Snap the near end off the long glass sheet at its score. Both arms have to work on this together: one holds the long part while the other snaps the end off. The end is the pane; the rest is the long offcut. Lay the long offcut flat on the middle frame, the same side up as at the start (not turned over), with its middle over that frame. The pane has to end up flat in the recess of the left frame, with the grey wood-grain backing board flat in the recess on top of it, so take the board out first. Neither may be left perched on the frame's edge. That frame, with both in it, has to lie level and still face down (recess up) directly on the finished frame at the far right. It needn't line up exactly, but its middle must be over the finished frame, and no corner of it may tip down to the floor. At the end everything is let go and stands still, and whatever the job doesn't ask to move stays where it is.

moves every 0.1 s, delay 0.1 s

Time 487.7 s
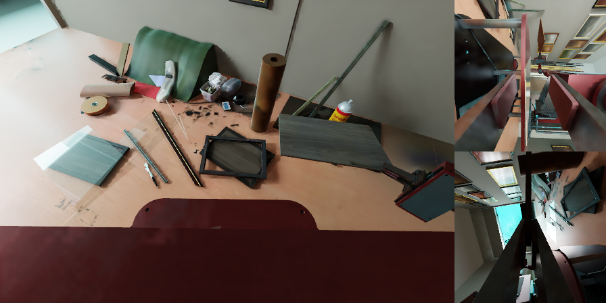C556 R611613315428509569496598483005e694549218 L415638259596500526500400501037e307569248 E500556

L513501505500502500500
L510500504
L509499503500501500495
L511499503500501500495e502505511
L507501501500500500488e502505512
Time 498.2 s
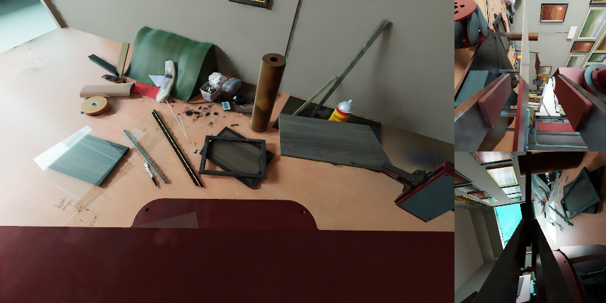C556 R611613315428509569497598483005e694549218 L407636217569500572499400501052e322611230 E500556

L501499497
L501500497
hold
hold
hold
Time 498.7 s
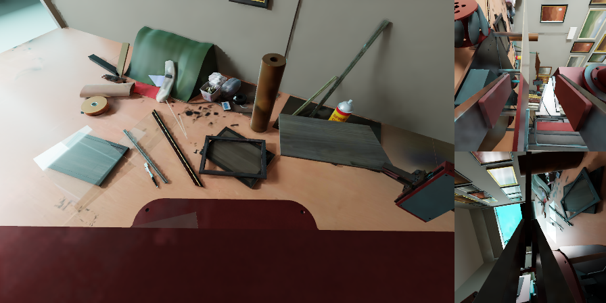C556 R611613315428509569497598483005e694549218 L408636216569500573499400501052e323612228 E500556

hold
L504500505500499500500
L508501509
L509501510
L509501510
L509501510
L508501509
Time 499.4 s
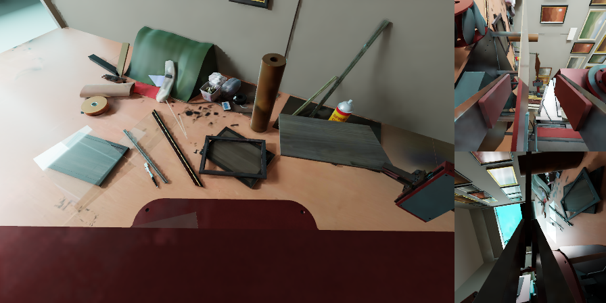C556 R611613315428509569497598483005e694549218 L412636220568500573499400501052e323613230 E500556

L508501509500500500492
L508501510500500500492
L509502511
L509502510
L509501510
